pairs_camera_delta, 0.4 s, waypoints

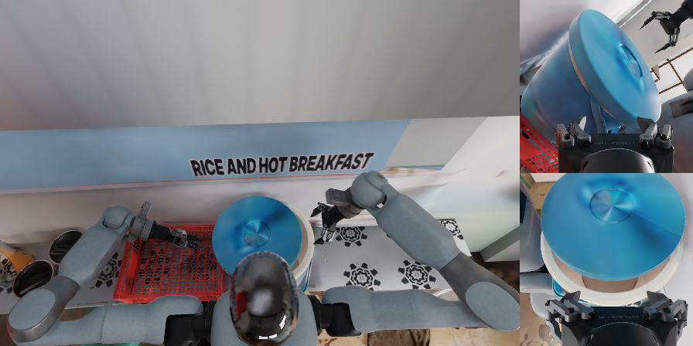R 183 202 1019, -41 52 75, 1 -82 58, 101. L -211 257 1057, 90 33 28, 27 7 -96, 80. Camera 1395, -1 -56 -83

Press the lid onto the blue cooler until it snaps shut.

R: rotation rx=+0.0 ry=+0.1 rz=+0.0 grip=+1 | L: position x=+0 y=-22 z=+6 rotation rx=+18.3 ry=-3.8 rz=+21.0 grip=+15
